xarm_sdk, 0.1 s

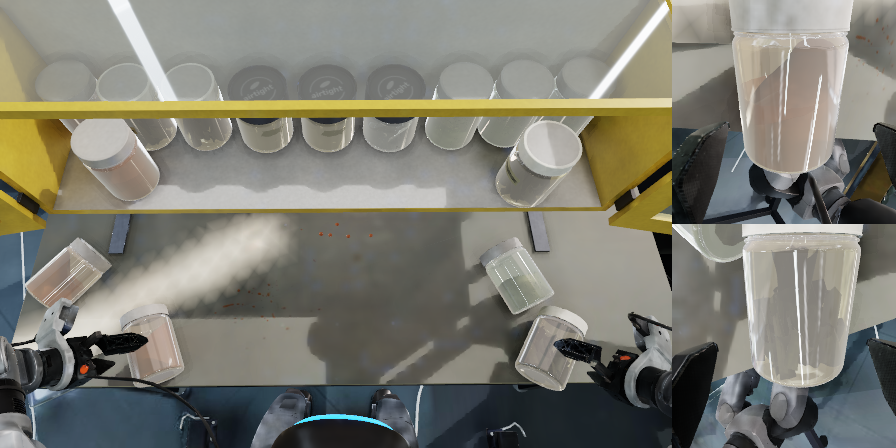R 200 -356 93, 36 38 -85, -41 -76 -51, 82. L 172 346 90, 30 -46 -83, 37 -75 55, 82. Camera 90 7 805, 41 3 -91, 6 -100 0
right.set_servo_cartesian([199.9, -356.3, 93.0, -149.4, -6.7, -32.1])
right.set_gripper_position(850)
left.set_servo_cartesian([171.7, 345.9, 90.4, 146.7, -3.1, 28.5])
left.set_gripper_position(846)

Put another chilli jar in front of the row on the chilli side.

right.set_servo_cartesian([195.5, -360.4, 91.7, -150.3, -6.0, -33.0])
left.set_servo_cartesian([166.8, 349.3, 87.9, 148.0, -2.3, 29.3])
left.set_gripper_position(850)
